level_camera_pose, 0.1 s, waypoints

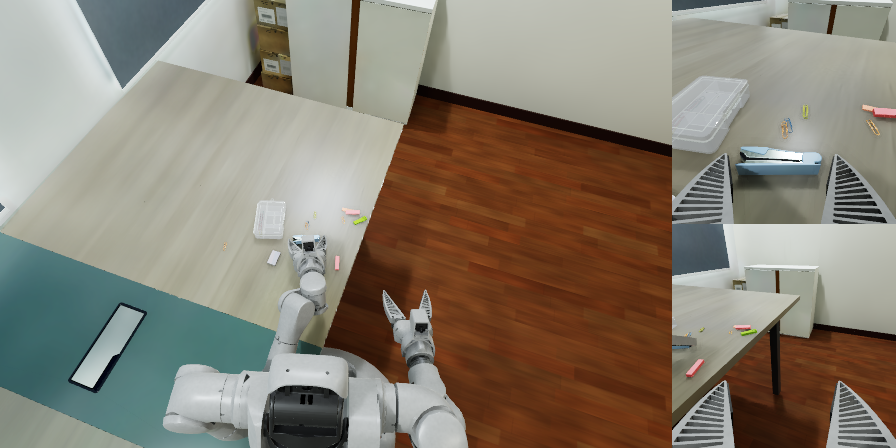R 227 1141 474, -2 40 91, 100 1 2, 111. L -74 1223 702, -11 56 82, 99 0 14, 107. Camera 1244, 2 85 53, 100 -2 0
R557785368498540591600501502111 L481806426489556582599500514107

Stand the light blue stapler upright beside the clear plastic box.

R557785368498540591600500502112 L481806426488556582599501514093
